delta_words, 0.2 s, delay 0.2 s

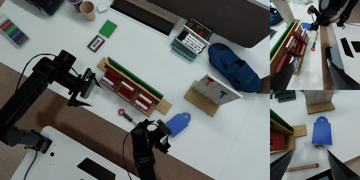R 113 1048 29, 50 71 50, 68 4 -74, 87. L -169 924 164, 71 60 -37, -45 -2 -89, 82. Camera 1126, 0 98 20, 100 0 0

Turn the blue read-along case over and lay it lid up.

R right 54 down 9 away 12 tipnear 7 cw 3 tipleft 7 open 1 L right 0 open 1
